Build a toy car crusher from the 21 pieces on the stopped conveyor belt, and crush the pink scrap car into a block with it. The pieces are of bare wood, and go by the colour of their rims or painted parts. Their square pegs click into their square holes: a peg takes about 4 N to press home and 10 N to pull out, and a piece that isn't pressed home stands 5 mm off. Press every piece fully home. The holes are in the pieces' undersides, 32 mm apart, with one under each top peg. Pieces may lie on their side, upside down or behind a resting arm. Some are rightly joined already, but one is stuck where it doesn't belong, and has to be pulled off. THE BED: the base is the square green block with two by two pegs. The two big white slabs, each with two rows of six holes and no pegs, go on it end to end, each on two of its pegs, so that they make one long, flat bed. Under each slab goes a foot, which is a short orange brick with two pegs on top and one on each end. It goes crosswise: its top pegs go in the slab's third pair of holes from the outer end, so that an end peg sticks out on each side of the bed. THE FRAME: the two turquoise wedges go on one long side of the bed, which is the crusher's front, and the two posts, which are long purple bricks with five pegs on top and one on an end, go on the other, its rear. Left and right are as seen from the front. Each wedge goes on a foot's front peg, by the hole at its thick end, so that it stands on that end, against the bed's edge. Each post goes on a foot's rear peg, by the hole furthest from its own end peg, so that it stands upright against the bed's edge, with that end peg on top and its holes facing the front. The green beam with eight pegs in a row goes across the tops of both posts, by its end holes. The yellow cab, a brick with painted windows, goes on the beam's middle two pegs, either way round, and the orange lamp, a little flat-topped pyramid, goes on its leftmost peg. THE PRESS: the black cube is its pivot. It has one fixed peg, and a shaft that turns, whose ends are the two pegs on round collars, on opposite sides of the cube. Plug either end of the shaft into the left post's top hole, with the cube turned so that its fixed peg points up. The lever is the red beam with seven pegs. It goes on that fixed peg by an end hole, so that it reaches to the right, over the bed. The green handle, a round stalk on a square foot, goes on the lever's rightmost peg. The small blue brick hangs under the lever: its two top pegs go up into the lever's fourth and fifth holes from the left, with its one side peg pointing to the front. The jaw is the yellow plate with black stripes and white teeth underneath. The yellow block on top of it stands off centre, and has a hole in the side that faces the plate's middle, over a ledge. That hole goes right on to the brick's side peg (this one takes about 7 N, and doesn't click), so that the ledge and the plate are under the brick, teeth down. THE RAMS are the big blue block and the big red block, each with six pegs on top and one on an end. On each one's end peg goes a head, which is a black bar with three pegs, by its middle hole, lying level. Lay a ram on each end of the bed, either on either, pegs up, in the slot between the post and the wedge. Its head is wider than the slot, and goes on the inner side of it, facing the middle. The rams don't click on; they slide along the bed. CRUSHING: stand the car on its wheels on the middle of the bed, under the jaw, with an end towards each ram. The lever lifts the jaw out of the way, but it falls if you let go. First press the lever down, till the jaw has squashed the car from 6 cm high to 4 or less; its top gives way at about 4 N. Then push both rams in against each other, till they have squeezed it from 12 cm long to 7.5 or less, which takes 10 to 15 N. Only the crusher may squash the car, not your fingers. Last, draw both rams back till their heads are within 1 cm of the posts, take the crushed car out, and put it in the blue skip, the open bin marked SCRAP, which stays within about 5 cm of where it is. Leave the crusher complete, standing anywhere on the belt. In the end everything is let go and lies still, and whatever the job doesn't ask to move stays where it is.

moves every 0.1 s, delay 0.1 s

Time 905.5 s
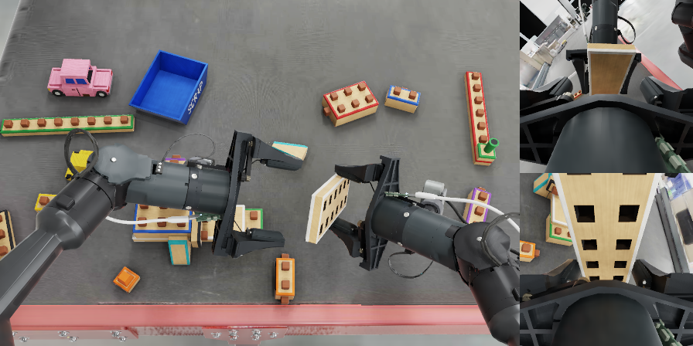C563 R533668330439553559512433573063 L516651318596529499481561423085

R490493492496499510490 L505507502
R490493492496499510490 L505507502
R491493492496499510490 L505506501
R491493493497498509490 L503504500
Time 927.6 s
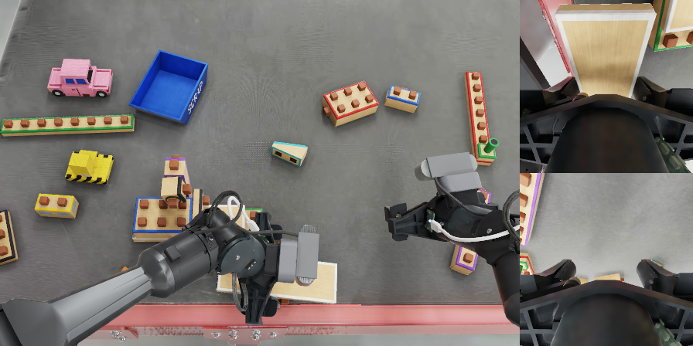C563 R569681332486583553402495482076 L513697306535593507510489599063

R506497506503500496500 L505502508504500499490
R505497506503500497500 L505502507504500498490
R506496506503500497500 L505501507504500498490
R506497506503500496500 L505501507504500498490
R505497506503500497500 L505501507503500498490
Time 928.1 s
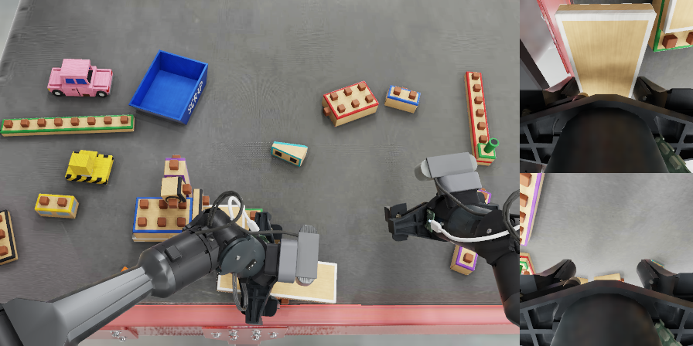C563 R569681332486583553402495481076 L513697307535594507510489599063

R505496506503500497500 L505501507503500498490
R505496506503500497500 L505501507504500498490
R505496506503500497500 L505501507504500498490
R505496506503500497500 L505501507503500498490
R505496506503500497500 L505501507503500499490
R505497506503500497500 L504501507503500499490
R504496506503500497500 L504501507503500498490
R504497505503500497500 L504501507503500498490
R504497505503500497500 L504501507504500498490
R505497505503500497500 L504501507503500498490
R505497505503500497500 L505501507503500498490
R504497504503500497500 L505500507504500498490
R504497505503500497500 L505500507503500498490
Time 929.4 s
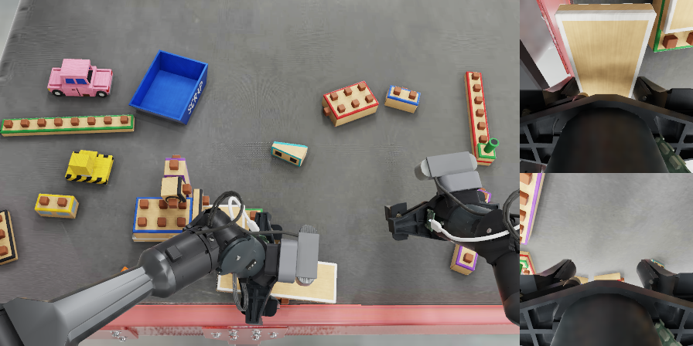C563 R570681332486583554402496481076 L513697307535594507510489599063

R504497504503500497500 L505500507503500498490
R504497504502500497500 L505500507504500498490
R504498504502500498500 L505500507503500498490
R504498504502501498500 L505500507503500498490
R504498504502500497500 L505500507504500498490
R504498504502500498500 L505500507504500498490
R504498504502500497500 L505500507503500498490
R504498504502500497500 L505500507503500498490
R504497504502501498500 L505500507504500498490
R505497504503501498500 L505500507504500498490
R504497504503500497500 L505500507503500498490
R504498504502500497500 L505500507503500498490
R504498504502501498500 L505500507504500498490
R504497504502501498500 L505500507504500498490
R504497504502500497500 L505500507503500498490
R504497504502500497500 L505500507503500498490
R505498504502500497500 L505500507504500498490
R504498504502500498500 L505500507504500498490
R504498503502500498500 L505500507503500498490
R504498503502500498500 L505500507503500498490
R503498504502500498500 L505500507504500498490
R503498503502501498500 L505500507504500498490
R503498503502501498500 L505500507503500498490
